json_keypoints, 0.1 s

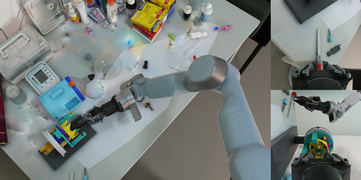R 493 34 120, 12 99 -1, 2 0 100, 22. L 305 195 21, -13 -57 -81, -46 -69 56, 17. Camera 126 24 1280, 28 -21 -94, -59 -81 0
{"right": {"points": [478.1, -84.8, 120.7, 492.2, 34.3, 99.2, 493.2, 34.4, 140.7]}, "left": {"points": [320.7, 263.5, 118.3, 296.6, 182.3, 31.3, 313.9, 208.0, 10.5]}}

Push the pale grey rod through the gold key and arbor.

{"right": {"points": [478.3, -84.9, 120.8, 492.5, 34.2, 103.3, 493.3, 34.3, 136.9]}, "left": {"points": [318.3, 260.0, 113.9, 294.2, 180.3, 25.8, 310.3, 204.0, 6.7]}}
